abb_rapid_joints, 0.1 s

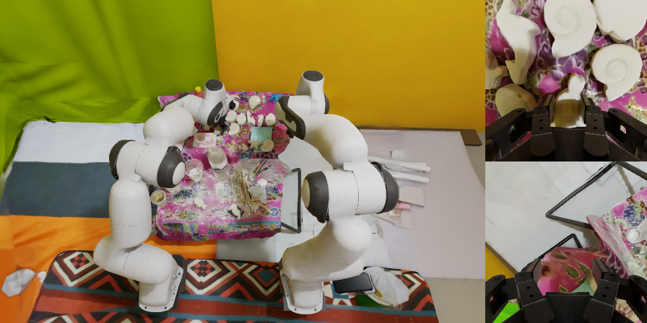R joints 4 5 -2 -117 0 123 89, 567 -283 248, 0 -1 -100, -75 66 -1, 62. L joints -15 33 -5 -96 7 133 -32, 665 75 134, 10 1 -100, -59 -80 -6, 33. Camera -130 -44 1231, 48 0 -88, 1 -100 0
T_ROB_R: MoveAbsJ [3.7,5.4,-1.8,-117.4,-0.1,122.9,88.6], vmax, fine, tool0;
T_ROB_R: g_MoveTo 62.4;
T_ROB_L: MoveAbsJ [-15.2,33.2,-4.7,-95.6,6.6,133.4,-31.9], vmax, fine, tool0;
T_ROB_L: g_MoveTo 32.9;

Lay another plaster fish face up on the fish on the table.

T_ROB_R: g_MoveTo 62.3;
T_ROB_L: MoveAbsJ [-14.7,29.6,-5.2,-96.5,6.2,130.8,-30.1], vmax, fine, tool0;
T_ROB_L: g_MoveTo 0.2;
